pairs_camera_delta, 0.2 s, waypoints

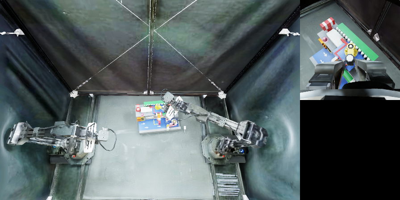R 90 50 1080, -56 0 83, 57 -72 39, 16. L -285 231 952, 27 42 87, 0 -90 44, 0. Camera 1219, 3 -43 -90

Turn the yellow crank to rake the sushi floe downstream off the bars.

R: position x=+0 y=+0 z=+0 grip=-6 | L: position x=+0 y=-1 z=+0 rotation rx=-0.2 ry=+0.1 rz=+0.0
